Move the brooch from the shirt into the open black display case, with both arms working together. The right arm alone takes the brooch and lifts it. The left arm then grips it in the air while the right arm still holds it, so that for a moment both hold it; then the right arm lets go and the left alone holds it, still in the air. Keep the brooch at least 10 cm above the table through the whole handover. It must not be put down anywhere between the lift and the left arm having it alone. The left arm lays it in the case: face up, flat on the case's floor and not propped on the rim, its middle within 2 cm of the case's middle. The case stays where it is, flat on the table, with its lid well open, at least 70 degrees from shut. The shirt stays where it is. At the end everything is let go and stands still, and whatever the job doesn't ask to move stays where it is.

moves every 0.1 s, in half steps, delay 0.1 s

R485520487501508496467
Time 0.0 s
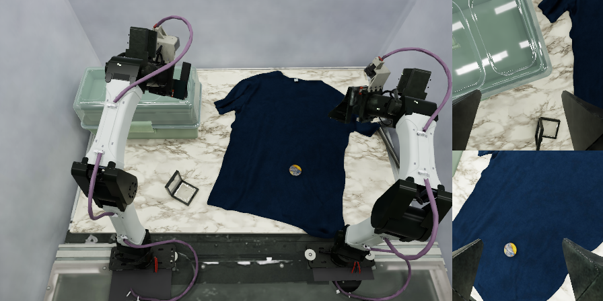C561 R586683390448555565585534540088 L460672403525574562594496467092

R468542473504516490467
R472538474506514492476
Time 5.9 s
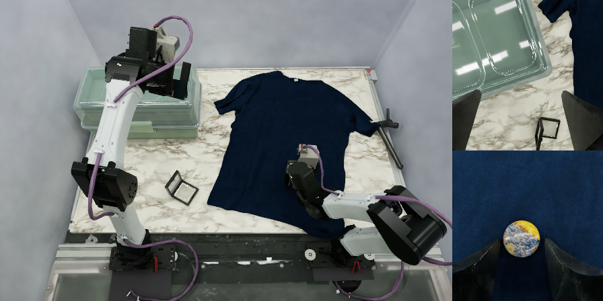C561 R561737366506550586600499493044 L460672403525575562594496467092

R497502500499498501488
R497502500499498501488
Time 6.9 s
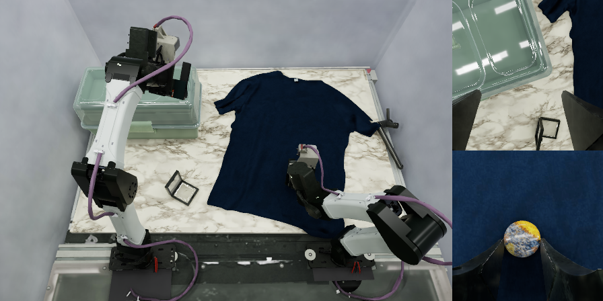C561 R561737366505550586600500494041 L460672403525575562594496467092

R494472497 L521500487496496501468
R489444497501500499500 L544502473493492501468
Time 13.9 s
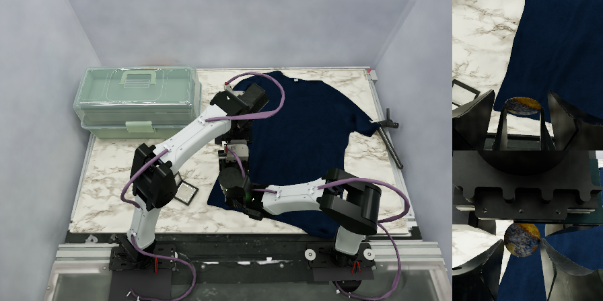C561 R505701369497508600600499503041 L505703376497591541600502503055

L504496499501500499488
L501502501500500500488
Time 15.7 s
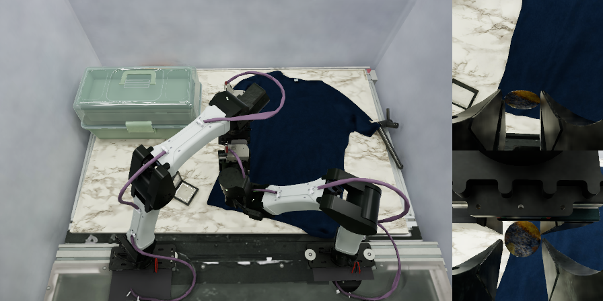C561 R505702369497508600600499503063 L506702375497591542600502503042

hold
R504514479 L500496500
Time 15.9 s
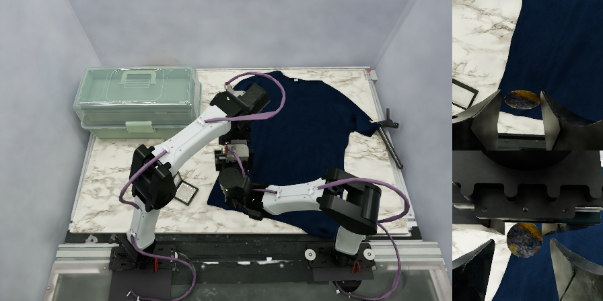C561 R505702369497508600600499503064 L506703375497591542600502503042

R509530458 L500496500
R532538441
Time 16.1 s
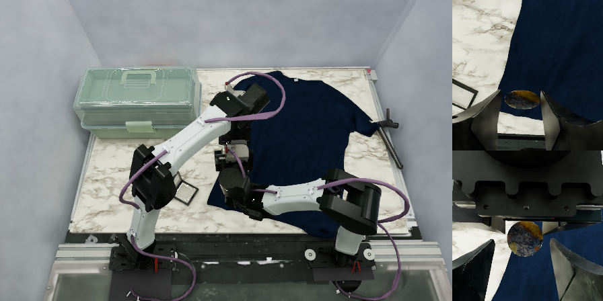C561 R505704367496509600600498505064 L506703375497591542600502503042

R553534437
R561518451504508507500
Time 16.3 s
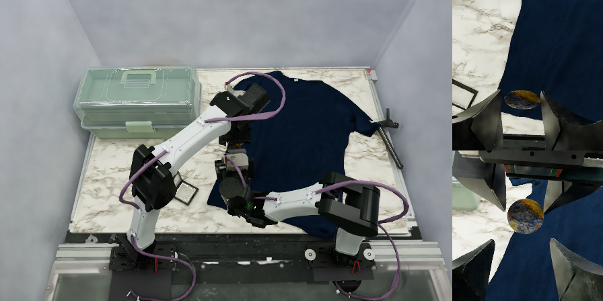C561 R509710360493510599599493507064 L506703375497591542600502503042

R572488471506510514500 L493500493500508500500
R579470486506510514500 L487504487497514503500
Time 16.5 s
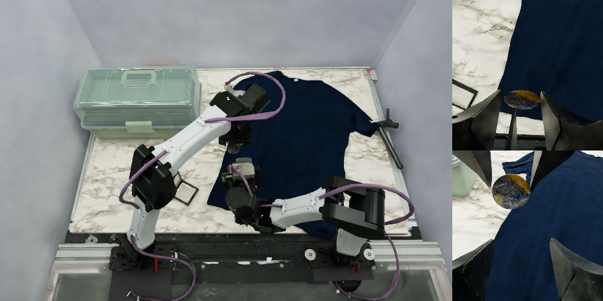C561 R512710358494510599600493507064 L506703375498591542600501503042

R581468494504510513500 L485506481496518504500
R585464503503510511500 L478502472493528504500
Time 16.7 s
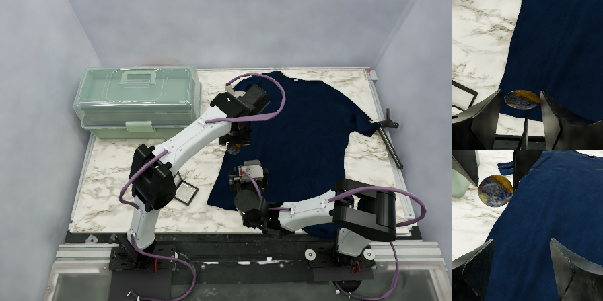C561 R518708356493509599600496507064 L505705375497591540600504500042

R586468511501508507500 L476496464494536503500
R583476516501508501500 L476492464494538503500
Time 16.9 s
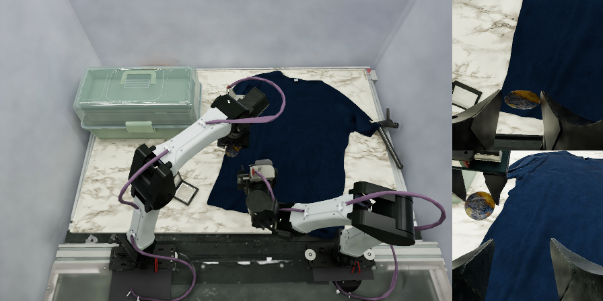C561 R526703357496507600600502504064 L503707372498592538600506492042

R583478519 L475492466494542503500
R576480520497500491500 L476498467494544503500
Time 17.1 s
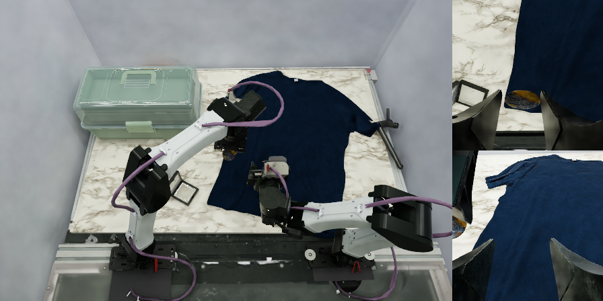C561 R531701358497506600600505502064 L502706370500593538599506486042

R571484520496498487500 L475504466493542504500
R568484520496498487500 L469508463491546506500
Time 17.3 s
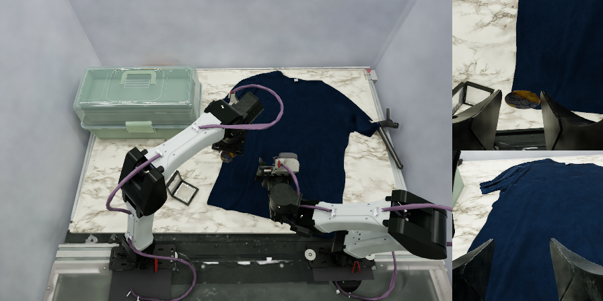C561 R539696360499505600600507501064 L500708367502594535596508474042

R559492517494496486500 L468508462491550506500
R538510513493496482500 L462510459490554507500
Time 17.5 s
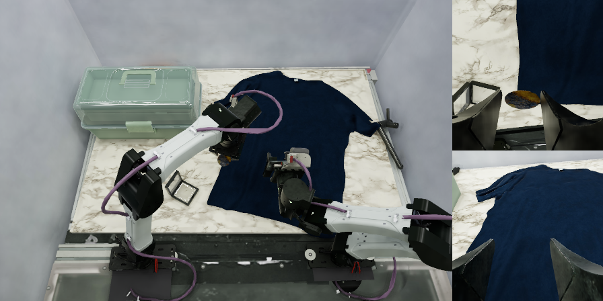C561 R544693362499504600600507501064 L498709364503595532593509464042

R518518507493496482500 L461512457489558508500
R501526501492494483500 L462514459487560507500
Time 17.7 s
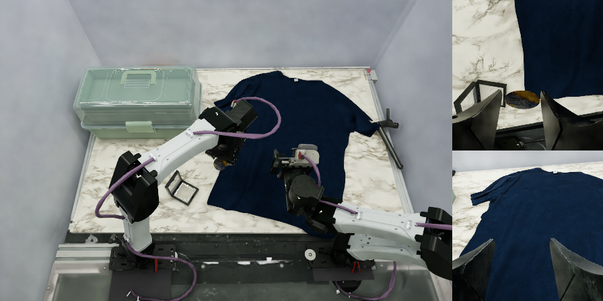C561 R546692362499504600600507501064 L496710362504595530589510456042

R499524501494496486500 L461516457487560507500
R500522500494498489500 L459518456487560507500
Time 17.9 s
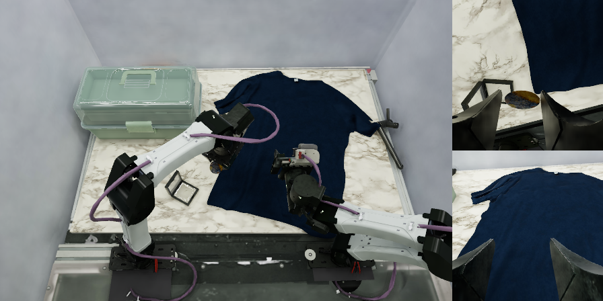C561 R545693362497505600600505503064 L493712360505596526582511444042

R501522501494500489500 L459520456487560507500
R501514501496500493500 L461520457487560507500
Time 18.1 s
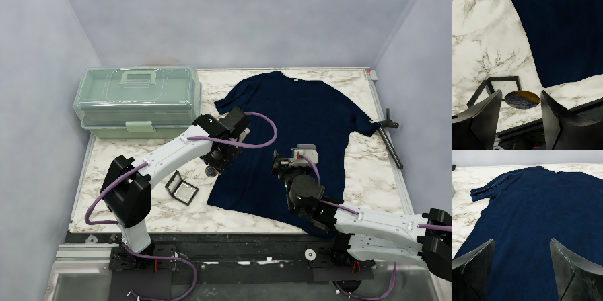C561 R545695362497506600600502503064 L489714356505597522572511432042

R501508501 L461522460487562507500
R501504501 L461524460487562507500
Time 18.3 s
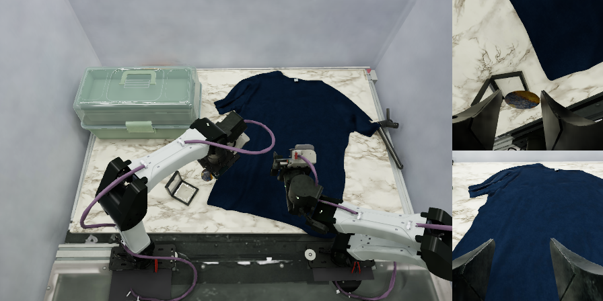C561 R545696362497508600600500503064 L486716353505598518562511422042

L458526460486562508500
R501496501 L459528461486560508500
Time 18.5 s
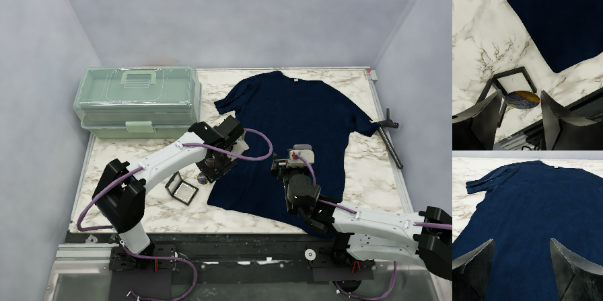C561 R545697362497508600600499503064 L484718351505599515554510416042

R501496501 L459530464484560507500
R501496501 L458534466484560507500
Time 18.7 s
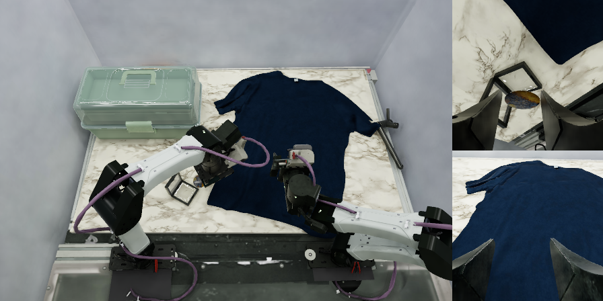C561 R545697362497508600600499503064 L481721349504599512542509410042

R500496500 L461534469484558507500
R500496500 L470524476489546503500
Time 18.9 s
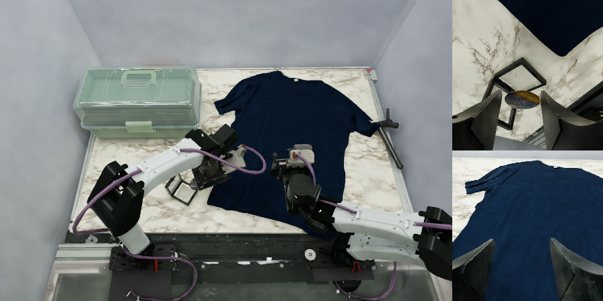C561 R545697362497508600600499503064 L478723347502600508530507405042

R500496500 L478520480490540501500
R500496500 L479520484489536500500
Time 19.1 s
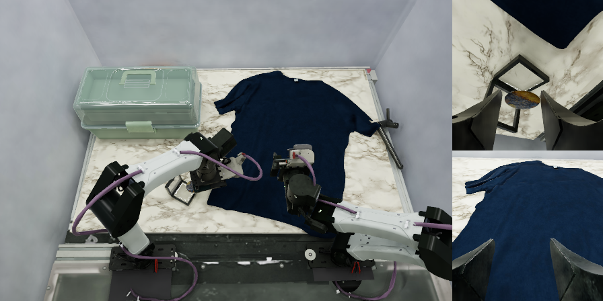C561 R545697362497508600600499503064 L477725347501600506521506402042

R500496500 L479520484489532500500
L478520483487530501500
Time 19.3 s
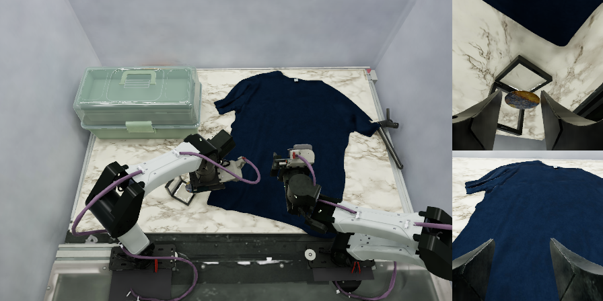C561 R545697362497508600600499503064 L475727347500600505513505401042

L483516483490524501500
L485516481490522501500
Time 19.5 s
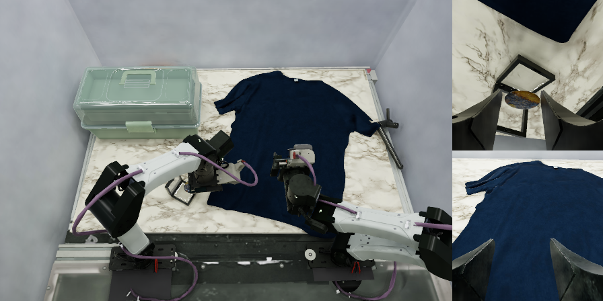C561 R545696362497508600600500503064 L475728347500600504508504400042

L485518484490520501500
L482520484489520503500
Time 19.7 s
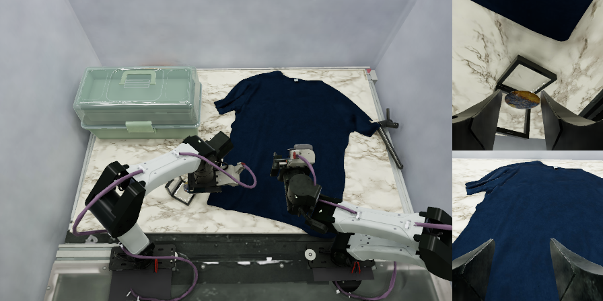C561 R545696362497508600600500503064 L474729347500600504504504400042

L482518484487520501500
L485516484487514501500
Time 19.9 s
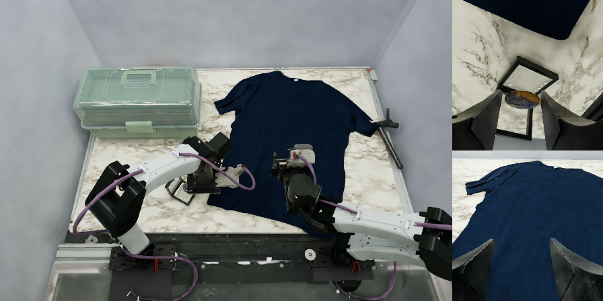C561 R545696362497508600600500503064 L474729347499600504501504400042

L487514482487510501500
L489512480487508501500
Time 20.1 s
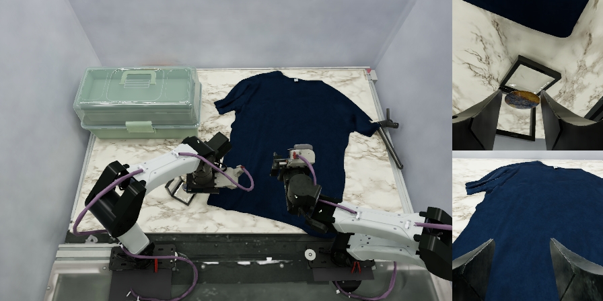C561 R545696362497508600600500503064 L473729347499600504499504400042

L490512479487506501500
L490512479487504501500
